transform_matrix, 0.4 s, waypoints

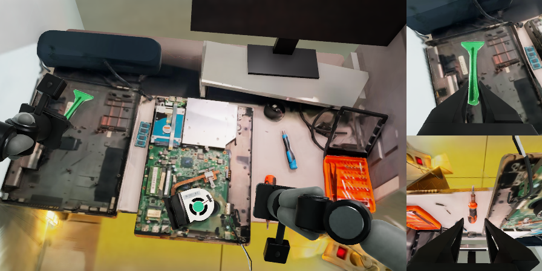R 366 -201 50, 36 -7 -93, 21 98 0, 42. L 575 254 46, 50 -26 -83, -47 -88 -1, 20. Camera 171 19 783, 43 -10 -89, -8 -99 7
right matrix: -0.911 0.205 0.359 0.366 0.191 0.979 -0.075 -0.201 -0.366 0.001 -0.930 0.050; gripper: 0.042
left matrix: 0.724 -0.471 0.504 0.575 -0.396 -0.882 -0.256 0.254 0.565 -0.014 -0.825 0.046; gripper: 0.020

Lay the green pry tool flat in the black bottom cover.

right matrix: -0.909 0.203 0.365 0.365 0.189 0.979 -0.072 -0.200 -0.372 0.003 -0.928 0.049
left matrix: 0.730 -0.470 0.496 0.572 -0.390 -0.883 -0.263 0.249 0.562 -0.001 -0.827 0.017; gripper: 0.005
